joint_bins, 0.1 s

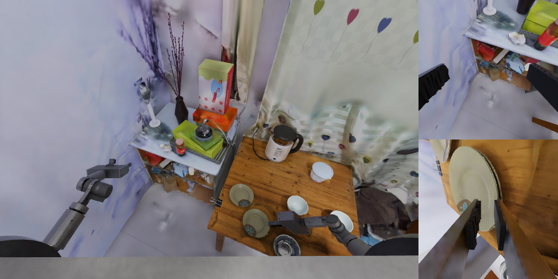R joints 89 -67 -86 -48 75 55 -18, 369 -330 50, 16 68 -72, -21 -69 -70, 15. L joints 82 82 -93 -80 12 43 -19, 641 514 237, 75 -3 -66, -1 -100 3, 96. Torso joints 340. Base. Camera 62 0 1104, 66 1 -75, 0 -100 -1

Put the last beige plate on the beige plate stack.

126 130 128 123 126 128 132 38 128 128 128 128 128 128 128 255 128 128 128 128
